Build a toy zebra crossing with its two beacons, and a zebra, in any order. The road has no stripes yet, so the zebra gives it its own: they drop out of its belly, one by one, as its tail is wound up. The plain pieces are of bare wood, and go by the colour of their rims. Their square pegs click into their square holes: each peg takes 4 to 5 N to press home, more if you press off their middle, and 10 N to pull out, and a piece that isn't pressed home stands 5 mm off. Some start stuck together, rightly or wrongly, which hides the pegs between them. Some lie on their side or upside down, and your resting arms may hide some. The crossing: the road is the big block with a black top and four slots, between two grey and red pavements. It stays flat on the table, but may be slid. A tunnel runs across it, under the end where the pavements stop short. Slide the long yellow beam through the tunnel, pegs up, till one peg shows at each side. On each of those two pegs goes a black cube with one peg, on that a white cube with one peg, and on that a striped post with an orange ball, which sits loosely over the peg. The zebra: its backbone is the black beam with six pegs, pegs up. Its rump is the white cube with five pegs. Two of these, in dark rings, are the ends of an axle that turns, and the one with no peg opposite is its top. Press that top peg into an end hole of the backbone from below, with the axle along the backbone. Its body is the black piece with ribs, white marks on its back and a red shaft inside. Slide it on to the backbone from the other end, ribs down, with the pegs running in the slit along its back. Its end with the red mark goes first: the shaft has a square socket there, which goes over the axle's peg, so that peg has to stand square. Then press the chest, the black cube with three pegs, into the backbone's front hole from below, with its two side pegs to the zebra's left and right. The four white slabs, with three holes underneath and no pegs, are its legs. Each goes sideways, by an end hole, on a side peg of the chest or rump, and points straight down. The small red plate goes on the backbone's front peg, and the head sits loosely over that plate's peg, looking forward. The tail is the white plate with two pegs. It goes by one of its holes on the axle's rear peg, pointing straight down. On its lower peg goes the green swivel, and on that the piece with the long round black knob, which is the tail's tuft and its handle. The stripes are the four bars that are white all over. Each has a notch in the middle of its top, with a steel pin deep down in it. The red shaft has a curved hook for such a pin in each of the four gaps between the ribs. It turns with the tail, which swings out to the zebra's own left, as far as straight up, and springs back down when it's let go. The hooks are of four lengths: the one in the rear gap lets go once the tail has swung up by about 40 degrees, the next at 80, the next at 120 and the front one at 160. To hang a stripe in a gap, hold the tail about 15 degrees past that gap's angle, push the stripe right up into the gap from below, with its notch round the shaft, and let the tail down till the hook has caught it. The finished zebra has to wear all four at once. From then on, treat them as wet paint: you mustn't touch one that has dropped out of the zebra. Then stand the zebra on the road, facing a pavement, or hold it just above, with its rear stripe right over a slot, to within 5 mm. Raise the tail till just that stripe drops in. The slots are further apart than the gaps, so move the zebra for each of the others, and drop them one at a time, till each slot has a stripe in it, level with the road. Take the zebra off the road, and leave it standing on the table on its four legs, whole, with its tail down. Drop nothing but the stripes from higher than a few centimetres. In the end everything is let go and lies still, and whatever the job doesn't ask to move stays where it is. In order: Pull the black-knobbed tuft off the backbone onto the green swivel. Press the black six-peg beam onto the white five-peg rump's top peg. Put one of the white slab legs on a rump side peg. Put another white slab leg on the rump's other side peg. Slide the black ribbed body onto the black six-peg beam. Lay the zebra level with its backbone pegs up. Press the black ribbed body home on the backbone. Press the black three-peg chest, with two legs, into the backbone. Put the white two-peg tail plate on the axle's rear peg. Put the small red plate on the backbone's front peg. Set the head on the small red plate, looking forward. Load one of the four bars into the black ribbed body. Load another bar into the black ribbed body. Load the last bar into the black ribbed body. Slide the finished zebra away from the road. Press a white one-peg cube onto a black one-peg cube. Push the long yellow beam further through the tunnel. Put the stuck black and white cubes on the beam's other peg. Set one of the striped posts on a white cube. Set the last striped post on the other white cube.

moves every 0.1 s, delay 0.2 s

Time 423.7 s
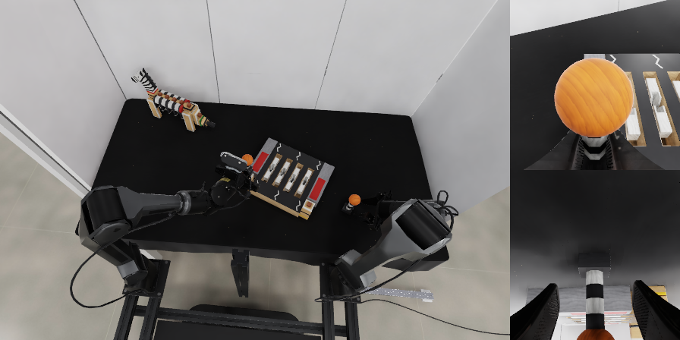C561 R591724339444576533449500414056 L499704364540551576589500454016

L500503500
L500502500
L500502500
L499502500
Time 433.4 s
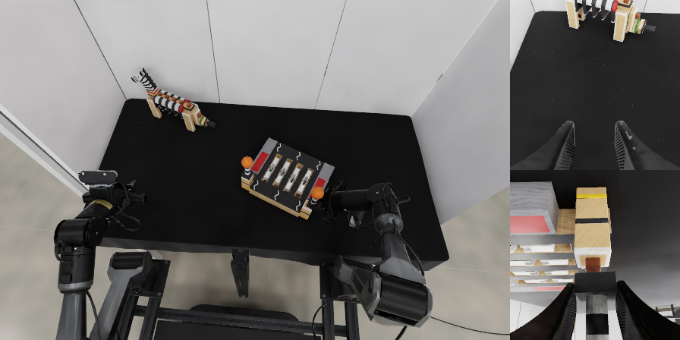C561 R548707336442577527456498410030 L421674332500562579600500500030

R500501503
hold
R500499502
R500499502
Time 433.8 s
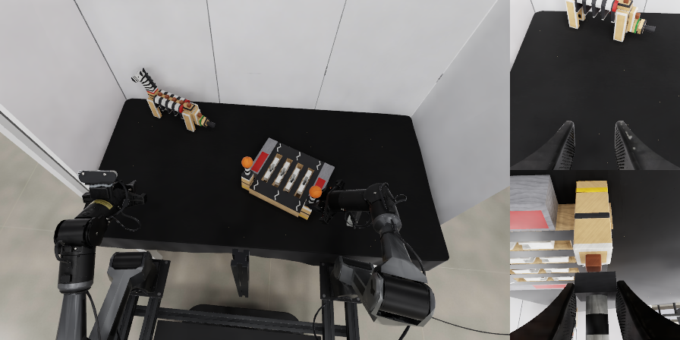C561 R548707337442577529454499411030 L421674332500562579600500500030

R500499502
R500499502
hold
hold
hold
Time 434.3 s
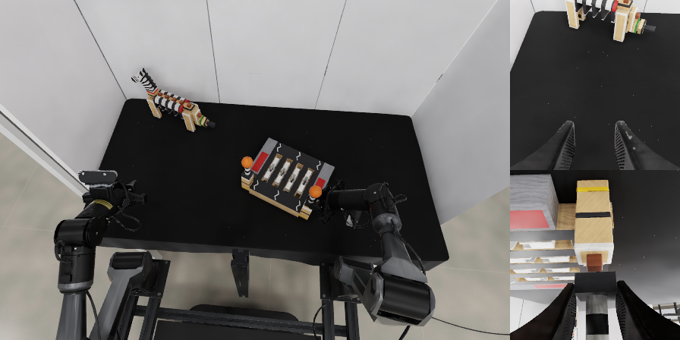C561 R548707337442576529454499411030 L421674332500562579600500500030

R500500501
R500501500
R500502500
R499503500
R499505499
R499505499
R500505499
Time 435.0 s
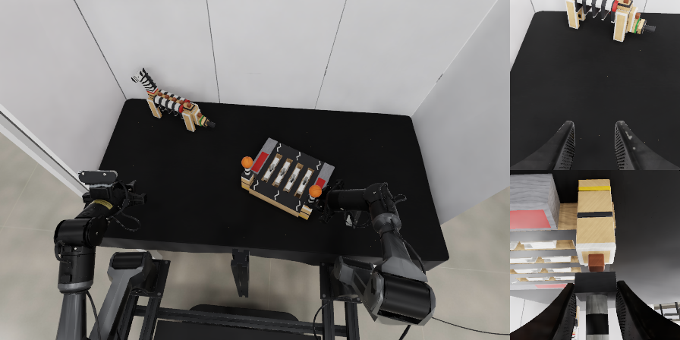C561 R548707338443576530453499412030 L421674332500562579600500500030

R500505499
R500505499
R500505499
R500504499
